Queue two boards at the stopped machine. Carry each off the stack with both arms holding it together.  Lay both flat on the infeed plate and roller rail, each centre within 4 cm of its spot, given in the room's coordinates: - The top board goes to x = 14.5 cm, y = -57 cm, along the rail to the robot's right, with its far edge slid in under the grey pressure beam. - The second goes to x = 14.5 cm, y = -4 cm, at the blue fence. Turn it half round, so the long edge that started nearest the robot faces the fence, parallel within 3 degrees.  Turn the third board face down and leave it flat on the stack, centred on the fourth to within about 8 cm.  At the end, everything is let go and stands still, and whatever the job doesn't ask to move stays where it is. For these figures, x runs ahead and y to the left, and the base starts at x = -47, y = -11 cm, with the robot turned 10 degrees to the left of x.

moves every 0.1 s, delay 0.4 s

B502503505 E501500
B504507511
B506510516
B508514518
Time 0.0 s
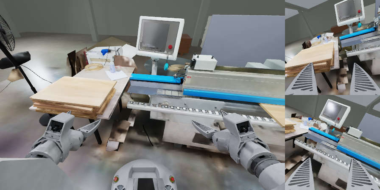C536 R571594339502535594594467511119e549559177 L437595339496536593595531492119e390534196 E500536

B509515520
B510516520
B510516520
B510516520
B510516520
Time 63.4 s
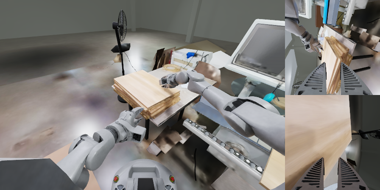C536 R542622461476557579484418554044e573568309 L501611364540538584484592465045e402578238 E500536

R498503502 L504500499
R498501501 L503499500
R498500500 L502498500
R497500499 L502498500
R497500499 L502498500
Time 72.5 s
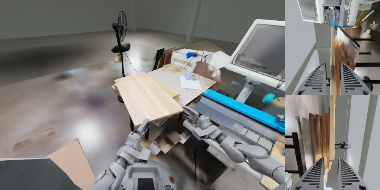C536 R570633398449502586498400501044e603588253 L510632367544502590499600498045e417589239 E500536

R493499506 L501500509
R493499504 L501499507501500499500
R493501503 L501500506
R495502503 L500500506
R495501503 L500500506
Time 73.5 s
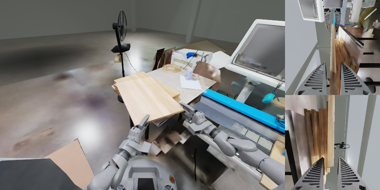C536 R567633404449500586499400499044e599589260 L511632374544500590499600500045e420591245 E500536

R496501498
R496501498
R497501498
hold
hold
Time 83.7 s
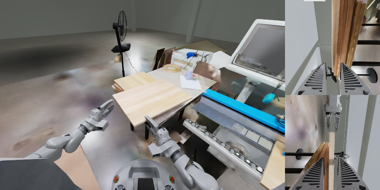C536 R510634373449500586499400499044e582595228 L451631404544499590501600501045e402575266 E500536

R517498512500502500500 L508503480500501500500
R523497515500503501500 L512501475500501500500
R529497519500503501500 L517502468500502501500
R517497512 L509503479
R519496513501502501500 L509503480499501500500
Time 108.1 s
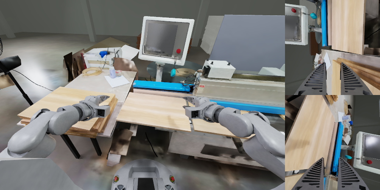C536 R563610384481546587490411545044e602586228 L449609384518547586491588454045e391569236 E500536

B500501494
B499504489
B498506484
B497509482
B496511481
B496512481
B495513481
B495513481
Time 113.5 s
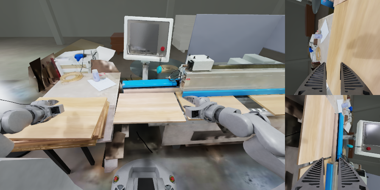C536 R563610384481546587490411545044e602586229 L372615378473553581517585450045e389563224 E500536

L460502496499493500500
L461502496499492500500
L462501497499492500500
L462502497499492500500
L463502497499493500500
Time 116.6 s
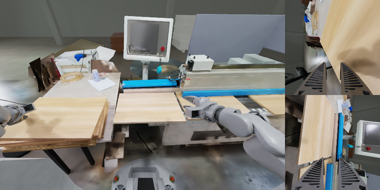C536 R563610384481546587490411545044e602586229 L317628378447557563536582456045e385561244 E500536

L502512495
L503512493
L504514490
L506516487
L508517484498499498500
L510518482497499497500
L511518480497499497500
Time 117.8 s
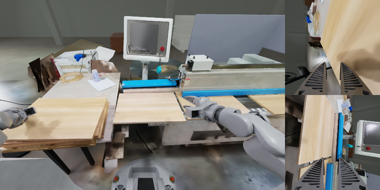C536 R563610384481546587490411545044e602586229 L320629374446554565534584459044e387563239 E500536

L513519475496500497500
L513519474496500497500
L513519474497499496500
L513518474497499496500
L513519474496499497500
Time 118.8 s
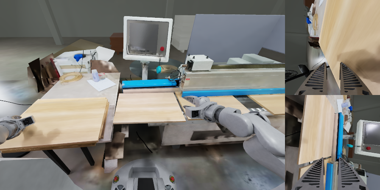C536 R563610384481546587490411545044e602586229 L329629359445553565533585459041e390564223 E500536

L512510476497499497500
L511506478497499497500
L509494480497499497500e497486486
L507482483498500498500e495482486
L505472489
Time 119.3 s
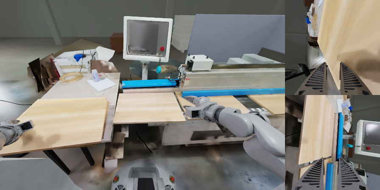C536 R563610384481546587490411545044e602586229 L333629352446553565534585459042e391562216 E500536

L505470492
L503477495
L502485497
L501494498
L501500499
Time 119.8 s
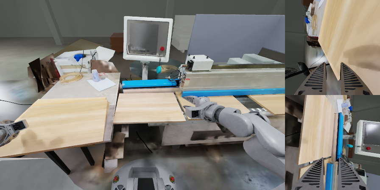C536 R563610384481546587490411545044e602586229 L336619345447556564536583457045e391557210 E500536

L501504498
L501506498
L500500500
L500500500
hold
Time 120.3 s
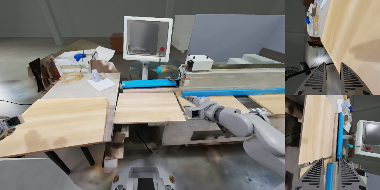C536 R563610384481546587490411545044e602586229 L336615345447556564535583457045e390554209 E500536

hold
hold
hold
hold
hold
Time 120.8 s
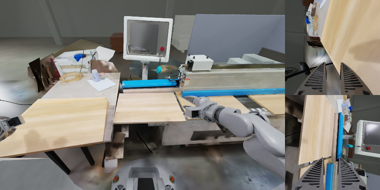C536 R563610384481546587490411545044e602586229 L336616345447556563536583456045e391555208 E500536

L501499494508494491500
L502497488515488481500
L499494484519485478500
L499495483519485477500
L500496483519485477500
L501496485519485477500
L501498484519485476500
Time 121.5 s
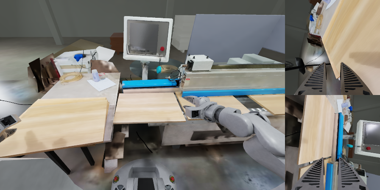C536 R563610384481546587490411545044e602586229 L337615342451557566557578475045e398562205 E500536

L500500483518485475500
L501502484518486475500e536524503
L501502485518487475500e535522506
L499503483517487475500
L501505484518487474500
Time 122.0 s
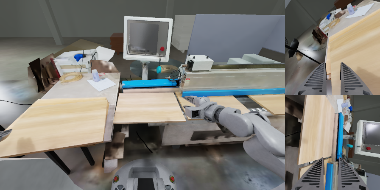C536 R563610384481546587490411545044e602586229 L337613334456553572586549516045e417577201 E500536

L502507485518488474500
L503509486517489473500
L502509486517490473500
L502509487517490473500
L503511487517491472500
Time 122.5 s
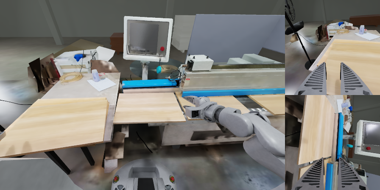C536 R563610384481546587490411545044e602586229 L338613326463547580590499543045e432587206 E500536

L504511488517492472500e504506513
L503512488517493472500e499503509
L500515485515493472500
L500514486515495471500
L502511489516496471500
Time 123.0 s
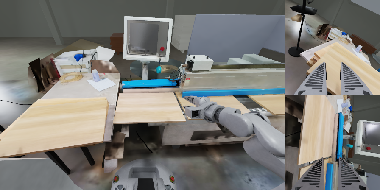C536 R563610384481546587490411545044e602586229 L339617319470537588569445547045e439593215 E500536

L501511488516497471500
L498520479514497470500e473478464
L497531479514498473500
L495539481515498478500
L494536497513499490500e455477495
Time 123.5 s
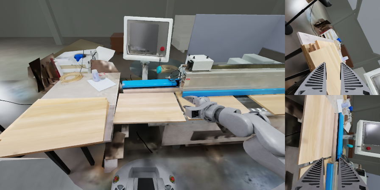C536 R563610384481546587490411545044e602586229 L341621315479522595528408527045e433591216 E500536

L490534508509499499500e451481512
L485520516504498502500
L486507525
L491500534
L493502534
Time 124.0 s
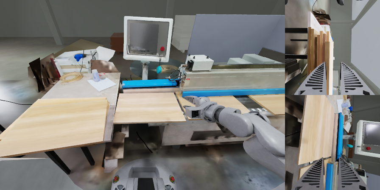C536 R563610384481546587490411545044e602586229 L342636314483502599499400502045e418583210 E500536

L496502521
L498502507
L499504500
L499504499
L500503499
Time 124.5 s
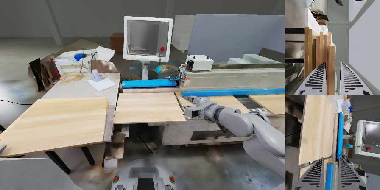C536 R563610384481546587490411545044e602586229 L337637326482500598499400500045e410583218 E500536

L500503499
L500503499
L500502499
hold
hold
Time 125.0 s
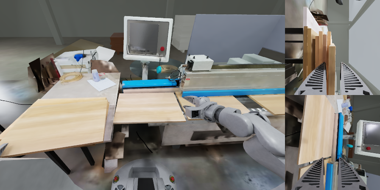C536 R563610384481546587490411545044e602586229 L337637327482501598500400501045e410583219 E500536

hold
hold
L500500499500500500460
L500500500500500500460
L500500500500500500474
L499499500500500500479
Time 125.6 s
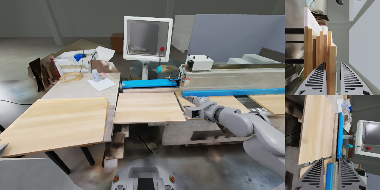C536 R563610384481546587490411545044e602586229 L337638327482501598500400501045e410583219 E500536

L499499500500500500479
L500499500500500500479
hold
hold
hold
hold
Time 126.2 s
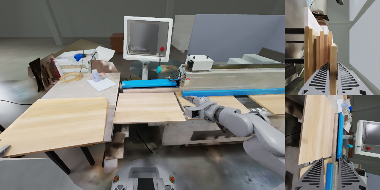C536 R563610384481546587490411545044e602586229 L337638327482502598500400502022e410583219 E500536

L486481501499501505490
L473463501499501509490
L465450502499501512490
L466449503499501512490
L467448504499501512490
L466447504499501513490
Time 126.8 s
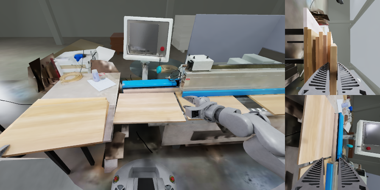C536 R563610384481546587490411545044e602586229 L333633327483503599505400504022e408581219 E500536

L467446505499502513490e473471499
L466446504499502513490e470467500
L466447503499501514490
L468445505500501514490
L470444506500502515490
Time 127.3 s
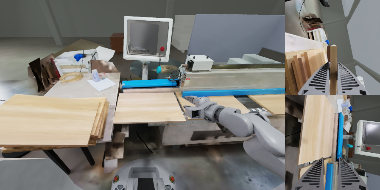C536 R563610384481546587490411545044e602586229 L318610329485503599524403506022e400573218 E500536

L470443506499502515490
L475441506499502517490
L480440506499502518490
L485440507499502519490
L488440507499502519490
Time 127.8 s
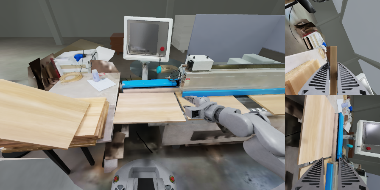C536 R563610384481546587490411545044e602586229 L304589330487503599542410508022e389559219 E500536

L496440507499502520490
L501441507499502521490
L513448506499502521490
L522452506499502521490
L532459504499501521490
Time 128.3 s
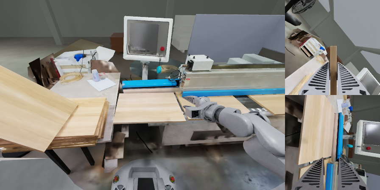C536 R563610384481546587490411545044e602586229 L296559333490502599569428508022e383546220 E500536

L537464503499500521490e516515473
L537474501499500516490e517515476
L534483500499500512490
L529490500499499510490
L517495499500499506490
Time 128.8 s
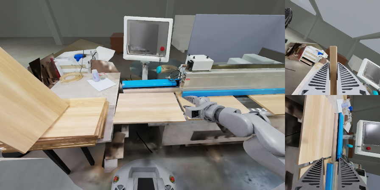C536 R563610384481546587490411545044e602586229 L309536337493501600590457507022e387549212 E500536

L513498499500499505490
L513498500499499505490
L514498501499499505490
L510500500499499503490
L507501500499499503490
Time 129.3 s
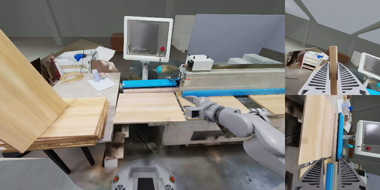C536 R563610384481546587490411545044e602586229 L323529337493500600595471506023e393555205 E500536

L505501500
L503502500499499502490
L502502499
L502502499499499502490
L502502500
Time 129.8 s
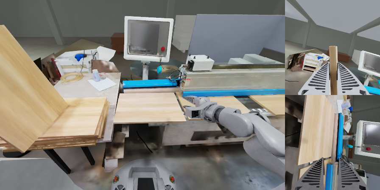C536 R563610384481546587490411545044e602586229 L330527338494500600597477506023e396557203 E500536

L501502500
L500503500499498501490
L499503499
L497503499
L496504499
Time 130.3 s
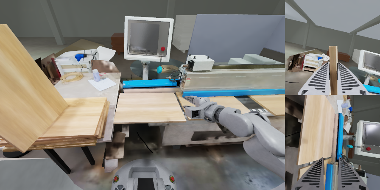C536 R563610384481546587490411545044e602586229 L332527338494500600598479506023e397558202 E500536

L496503500
L496503500
L496503500
L497503500
L497503500
L512500500500500504490
L527498501499500508490
L536496502499500509490
L537498502499500509490
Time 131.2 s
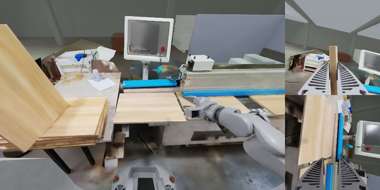C536 R563610384481546587490411545044e602586229 L333527338493500600598479507023e399560201 E500536

L537501502499500509490
L536502502499500509490
L536503502499500509490
L536504501499500509490
L536504501499500509490
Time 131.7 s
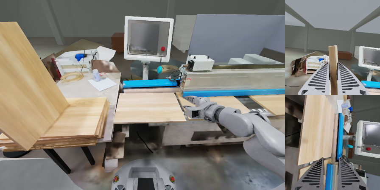C536 R563610384481546587490411545044e602586229 L349524339492500600600495508023e405564198 E500536

L536505502499500509490
L537506502499500509490
L535507501499500509490e521501485
L535508501500500509490e522499484
L536509501499500509490
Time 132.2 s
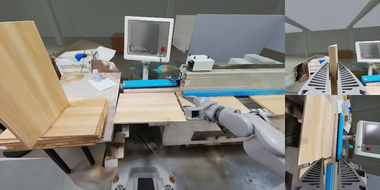C536 R563610384481546587490411545044e602586229 L365525340492500600599509508023e412568195 E500536

L535509500499500508490
L534510500500500509490
L534511501500500509490
L535510500499500509490e524490482
L535511500499500509490e522484480
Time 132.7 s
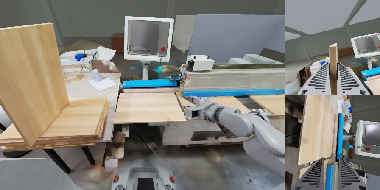C536 R563610384481546587490411545044e602586229 L383528341492500600596525507023e423569189 E500536

L534513500500500509490
L533513500500500509490
L531515499500500509490e513472478
L531517499500501510490e504465477
L531518499499501511490
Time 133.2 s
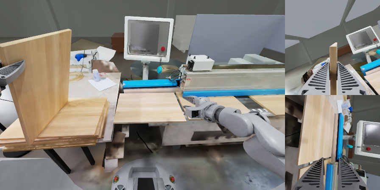C536 R563610384481546587490411545044e602586229 L402536343492500600590542507022e434565181 E500536

L529520499499501511490
L527523499499501511490e490476490
L527524500500501511490e487481493
L526527500499502511490
L523529499499502511490
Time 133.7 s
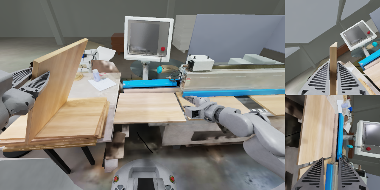C536 R563610384481546587490411545044e602586229 L417545343492500600581558507022e438556174 E500536

L520530499500502511490
L514532498500502511490
L509533498500502511490e500506503
L507533498500502510490e501508503
L503532498500501509490
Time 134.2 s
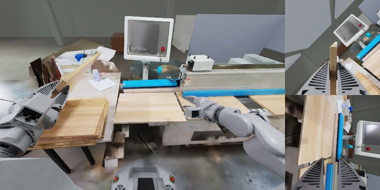C536 R563610384481546587490411545044e602586229 L427560343493500600567574505022e435551172 E500536

L499533497501501510490
L499532497501502510490
L495531497501502509490
L491530497501502508490
L489529497501502508490
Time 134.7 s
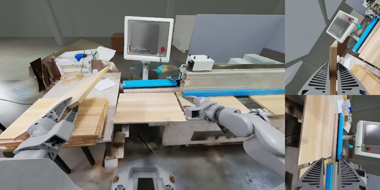C536 R563610384481546587490411545044e602586229 L429578342495500600551586503022e433554174 E500536

L488529497500502508490
L487530497500501508490
L486530497501501508490
L485529498501501508490e483509512
L484528498501501507490
